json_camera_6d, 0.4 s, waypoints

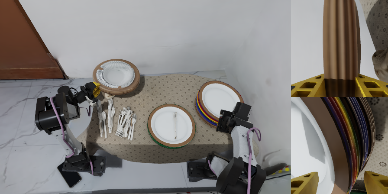R 398 122 947, 4 0 100, -24 97 1, 54. L -261 -54 988, 75 -51 42, -7 57 82, 29. Camera 965, 2 -51 -86
{"right": {"position": [0.398, 0.122, 0.947], "rotation": [0.971, 0.235, -0.037, -0.235, 0.972, 0.011], "gripper": 0.054}, "left": {"position": [-0.261, -0.054, 0.988], "rotation": [0.657, 0.644, -0.392, -0.067, 0.568, 0.820], "gripper": 0.029}}

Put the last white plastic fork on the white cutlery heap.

{"right": {"position": [0.381, 0.102, 0.898], "rotation": [0.992, 0.124, -0.014, -0.124, 0.992, -0.022], "gripper": 0.034}, "left": {"position": [-0.261, -0.054, 0.988], "rotation": [0.656, 0.644, -0.393, -0.067, 0.569, 0.820], "gripper": 0.000}}
